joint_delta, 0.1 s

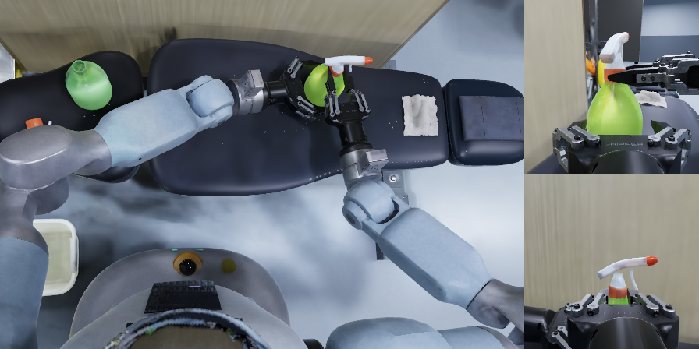R joints -58 20 -15 107 53 28 30, 529 -315 129, 99 14 -9, 14 -99 1, 30. L joints 4 -87 60 -53 -56 -12 18, 528 -327 53, 24 -95 -21, -97 -25 0, 101. Camera 140 0 986, 19 -17 -97, -3 -99 16

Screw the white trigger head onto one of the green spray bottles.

R498500498498502498499470 L500500499506498500500499
